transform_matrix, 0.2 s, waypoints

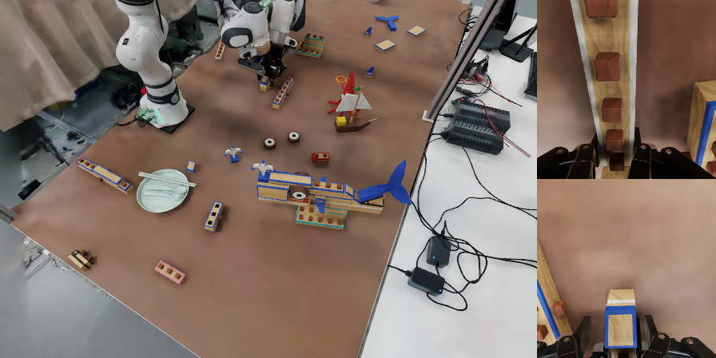R 268 -169 52, 1 19 -98, -100 3 0, 60. L 266 -134 18, -1 -42 -91, 100 -3 0, 32. Camera 838 -1160 901, -28 50 -82, 88 48 -1
right matrix: -0.034 -0.999 0.009 0.268 -0.981 0.035 0.191 -0.169 -0.191 -0.002 -0.982 0.052; gripper: 0.060
left matrix: 0.027 1.000 -0.010 0.266 0.906 -0.029 -0.422 -0.134 -0.422 0.002 -0.907 0.018; gripper: 0.032

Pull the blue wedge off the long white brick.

right matrix: -0.029 -1.000 0.008 0.264 -0.982 0.030 0.188 -0.172 -0.188 -0.003 -0.982 0.052; gripper: 0.059
left matrix: 0.027 1.000 -0.013 0.266 0.907 -0.030 -0.420 -0.133 -0.420 0.000 -0.907 0.019; gripper: 0.000
